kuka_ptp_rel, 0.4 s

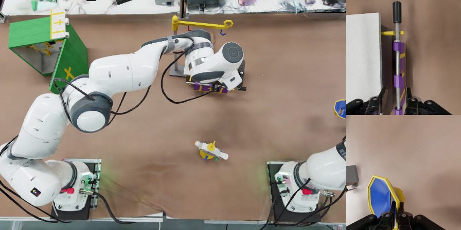R joints -6 30 -62 -130 55 92 -75, 278 -805 104, 31 67 -68, -34 -59 -73, 5. L joints -38 55 -38 -62 44 112 21, 429 -150 156, 21 -2 -98, -97 15 -21, 31. Camera -38 26 1051, 32 2 -95, 0 -100 -2

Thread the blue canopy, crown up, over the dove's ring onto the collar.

R: PTP_REL {A1 3.65, A2 -3.83, A3 -0.17, A4 -1.83, A5 -1.18, A6 -4.83, A7 8.39}
R: GRIP(0.0)
L: PTP_REL {A1 0.08, A2 -3.87, A3 -0.40, A4 -5.79, A5 4.99, A6 1.67, A7 2.49}
L: GRIP(57.8)
